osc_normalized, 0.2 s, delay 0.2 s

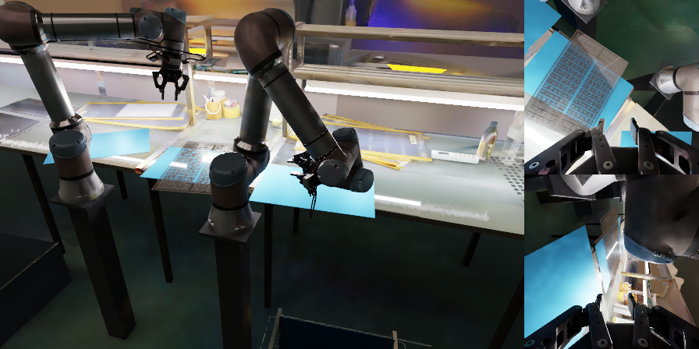R 235 -447 113, 53 81 -26, 6 27 96, 45. L 328 82 289, -14 14 -98, -61 76 20, 45. Camera -898 -696 743, 83 26 -50, 31 -95 0

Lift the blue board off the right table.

[-0.180, -0.230, -0.072, 0.101, -0.057, -0.207, -0.03, 0.000, 0.000, 0.000, 0.000, 0.000, 0.000, -0.04]
